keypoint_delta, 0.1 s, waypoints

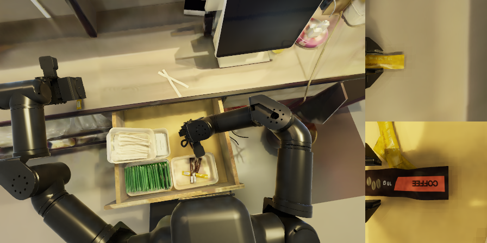R 26 950 211, -11 96 26, -93 0 -38, 47. L -490 753 352, -7 89 45, 99 0 15, 19. Camera 772, 0 96 26, 100 0 0

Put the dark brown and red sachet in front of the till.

R499500501481500489523500507 L500499501527501504475501496
